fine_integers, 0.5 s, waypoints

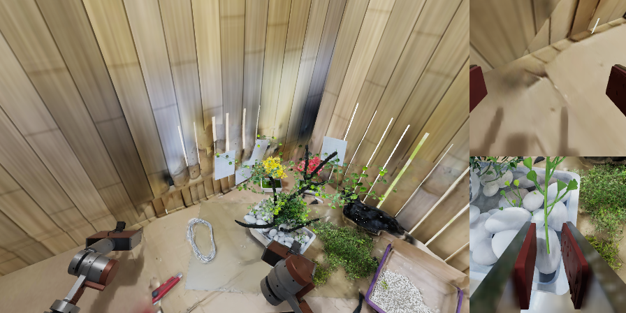R 447 -221 158, 65 -44 -62, -56 -83 1, 16. L 551 422 114, 73 1 -68, 1 -100 0, 84. Base. Camera 60 1 930, 76 0 -65, 0 -100 0
44668,-22094,15788,25017,-7583,12064,1633,55051,42160,11391,-28774,-159,-12555,8400,0,0,0

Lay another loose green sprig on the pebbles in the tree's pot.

46378,-21993,15027,25045,-7630,12079,3056,55042,42170,11390,-28769,-142,-12522,8400,-1,-2,-1
